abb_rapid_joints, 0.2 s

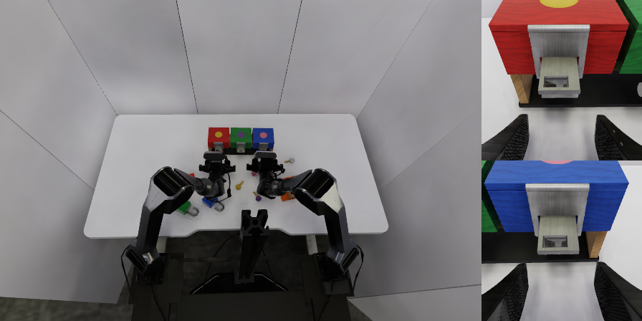R joints 40 123 -53 62 -48 -28, 418 -93 64, 88 -2 -48, -2 -100 0, 53. L joints -43 120 -50 -56 -47 24, 415 96 58, 87 -2 -50, -4 -100 -1, 52. Camera -140 27 1003, 50 -2 -86, -1 -100 2
T_ROB_R: MoveAbsJ [40.2,122.7,-52.5,61.8,-47.6,-27.7], vmax, fine, tool0;
T_ROB_R: g_MoveTo 52.9;
T_ROB_L: MoveAbsJ [-43.1,119.6,-50.2,-55.8,-46.6,24.3], vmax, fine, tool0;
T_ROB_L: g_MoveTo 52.4;

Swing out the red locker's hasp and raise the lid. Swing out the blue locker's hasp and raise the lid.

T_ROB_R: g_MoveTo 52.1;
T_ROB_L: MoveAbsJ [-43.0,119.4,-50.8,-55.9,-48.1,23.9], vmax, fine, tool0;
T_ROB_L: g_MoveTo 52.3;
